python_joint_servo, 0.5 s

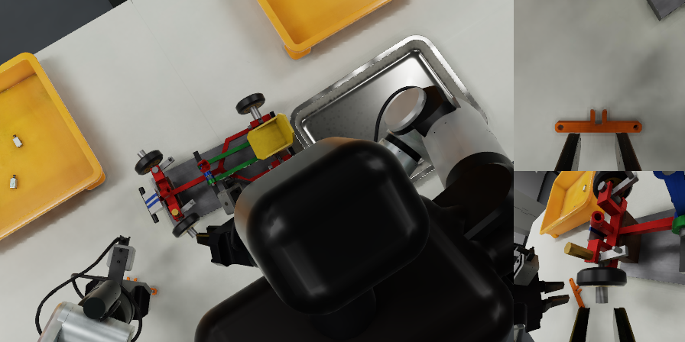R joints -56 -30 97 -112 31 61 50, 217 88 106, 56 61 -56, 12 -73 -68, 21. L joints -10 70 -36 -120 37 48 77, 219 277 46, 22 -17 -96, -64 -77 -1, 32. Camera 89 63 1285, 15 -9 -98, -53 -85 0
right.servo_j([-0.983, -0.527, 1.693, -1.950, 0.546, 1.069, 0.865])
right.gripper.move(0.021)
left.servo_j([-0.176, 1.227, -0.628, -2.089, 0.642, 0.831, 1.350])
left.gripper.move(0.032)

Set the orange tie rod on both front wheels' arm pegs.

right.gripper.move(0.020)
left.servo_j([-0.201, 1.194, -0.644, -2.059, 0.637, 0.837, 1.363])
left.gripper.move(0.033)
